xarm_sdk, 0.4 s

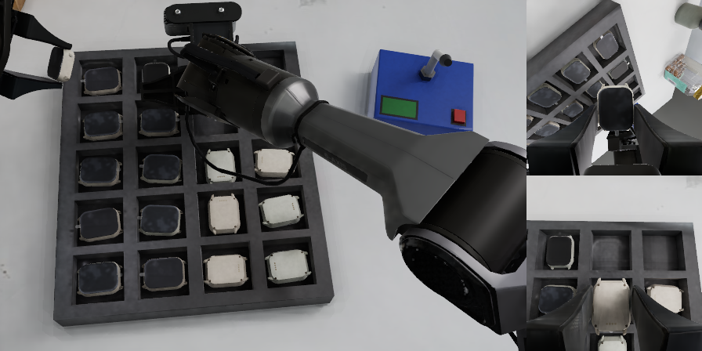R 396 27 88, 50 5 -87, 8 -100 -1, 37. L 385 206 157, 31 -59 -75, 80 -27 54, 37. Camera -10 0 724, 41 -5 -91, -1 -100 5
right.set_servo_cartesian([395.8, 26.7, 87.8, -179.2, -30.0, 4.4])
right.set_gripper_position(319)
left.set_servo_cartesian([385.3, 206.1, 157.1, 144.1, 23.0, 55.8])
left.set_gripper_position(318)

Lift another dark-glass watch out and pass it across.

right.set_servo_cartesian([394.1, 25.8, 80.8, -179.9, -29.6, 4.9])
right.set_gripper_position(224)
left.set_servo_cartesian([385.9, 206.4, 158.4, 143.7, 23.0, 55.7])
left.set_gripper_position(225)
